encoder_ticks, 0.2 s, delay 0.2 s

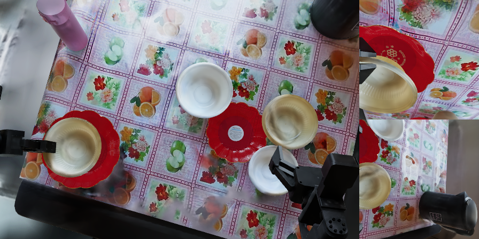R joints 22 -9 -9 -160 -20 81 -2, 350 -220 228, 78 13 -61, 14 -99 -2, 107. L joints 32 47 30 -102 95 83 0, 215 340 88, 17 -64 -75, 19 -72 67, 9. Camera 206 6 991, 17 5 -98, 26 -96 0
2302,1951,1948,224,1822,2971,2024,107,2407,2578,2391,884,3128,2987,2050,9

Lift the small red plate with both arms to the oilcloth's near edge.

2302,1951,1948,224,1822,2971,2024,107,2404,2610,2284,908,3079,2876,2012,6
